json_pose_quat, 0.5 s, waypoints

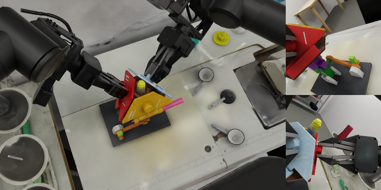R 385 -84 216, -47 81 -35, 76 16 -63, 22. L 384 9 210, -52 -58 -62, 79 -5 -61, 22. Camera 148 47 799, 32 -14 -94, -39 -92 0
{"right": {"position": [0.385, -0.084, 0.216], "rotation": [0.563, -0.641, -0.515, -0.084], "gripper": 0.022}, "left": {"position": [0.384, 0.009, 0.210], "rotation": [0.012, -0.580, -0.689, 0.433], "gripper": 0.022}}

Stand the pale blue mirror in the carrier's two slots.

{"right": {"position": [0.386, -0.085, 0.210], "rotation": [0.566, -0.637, -0.516, -0.086], "gripper": 0.000}, "left": {"rotation": [0.013, -0.581, -0.689, 0.433], "gripper": 0.000}}
